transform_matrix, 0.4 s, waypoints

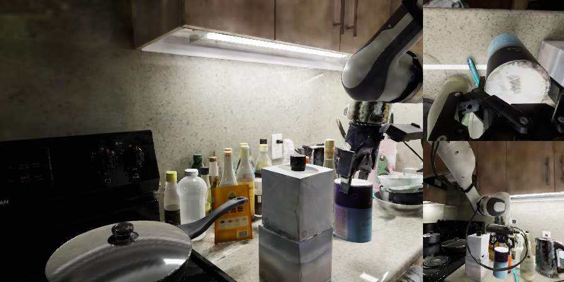R 471 -167 183, 13 4 -99, -4 100 4, 86. Camera 140 489 396, 81 -57 -13, -58 -82 -3
matrix: -0.991 -0.043 0.130 0.471 -0.038 0.998 0.041 -0.167 -0.132 0.036 -0.991 0.183; gripper: 0.086

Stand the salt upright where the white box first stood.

matrix: -0.983 -0.048 0.178 0.491 -0.047 0.999 0.008 -0.182 -0.178 0.000 -0.984 0.134; gripper: 0.046
